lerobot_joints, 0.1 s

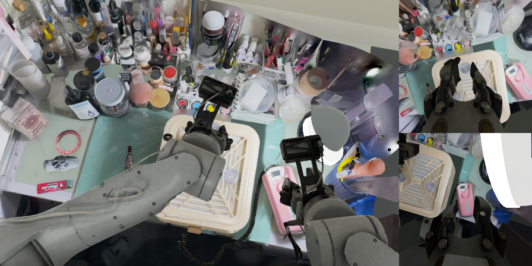R joints -57 -38 42 -125 -45 41 66, 399 -164 155, 54 16 -83, 28 -96 0, 37. L joints 44 -78 -31 -88 61 41 -64, 500 13 117, 58 -11 -80, -24 -97 -4, 21. Camera 197 3 1027, 30 4 -95, 14 -99 0
{"right_j1.pos": -57.0, "right_j2.pos": -38.3, "right_j3.pos": 41.6, "right_j4.pos": -125.5, "right_j5.pos": -45.4, "right_j6.pos": 40.9, "right_j7.pos": 66.0, "right_grip.pos": 30, "left_j1.pos": 44.4, "left_j2.pos": -77.7, "left_j3.pos": -31.4, "left_j4.pos": -87.5, "left_j5.pos": 61.0, "left_j6.pos": 40.7, "left_j7.pos": -63.8, "left_grip.pos": 17}

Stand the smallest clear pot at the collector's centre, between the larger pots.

{"right_j1.pos": -57.0, "right_j2.pos": -38.3, "right_j3.pos": 41.6, "right_j4.pos": -125.5, "right_j5.pos": -45.4, "right_j6.pos": 40.9, "right_j7.pos": 66.0, "right_grip.pos": 31, "left_j1.pos": 49.6, "left_j2.pos": -75.9, "left_j3.pos": -32.4, "left_j4.pos": -96.1, "left_j5.pos": 67.5, "left_j6.pos": 42.2, "left_j7.pos": -68.7, "left_grip.pos": 4}
